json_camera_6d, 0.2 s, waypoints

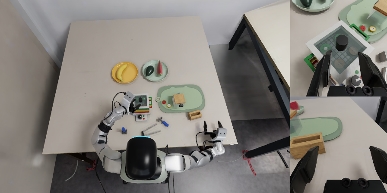R 417 162 1085, -2 -85 53, 100 1 5, 82. L -47 37 1066, 60 -31 73, 73 59 -35, 42. Camera 1095, -1 -47 -88
{"right": {"position": [0.417, 0.162, 1.085], "rotation": [0.050, -0.528, -0.848, 0.999, 0.012, 0.051], "gripper": 0.082}, "left": {"position": [-0.047, 0.037, 1.066], "rotation": [0.324, -0.744, -0.584, 0.728, 0.591, -0.348], "gripper": 0.042}}

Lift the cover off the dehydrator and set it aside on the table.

{"right": {"position": [0.417, 0.162, 1.085], "rotation": [0.049, -0.528, -0.848, 0.999, 0.012, 0.051], "gripper": 0.082}, "left": {"position": [-0.048, 0.030, 1.064], "rotation": [0.320, -0.737, -0.596, 0.736, 0.589, -0.333], "gripper": 0.042}}
